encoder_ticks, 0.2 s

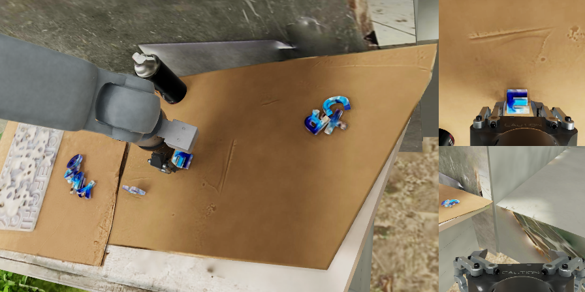R joints -108 44 86 87 30 -7 -71, 296 -557 223, 70 41 -58, 51 -86 1, 101. L joints -42 -71 131 -94 -54 33 17, 419 288 15, 7 29 -95, -98 19 -1, 44. Camera 175 -202 704, 33 47 -82, 18 -88 -44
823,2548,3025,3035,2395,1963,1241,101,1572,1242,3534,983,1428,2428,2237,44

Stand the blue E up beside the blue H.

823,2548,3025,3035,2395,1963,1241,101,1571,1241,3534,982,1427,2428,2237,29
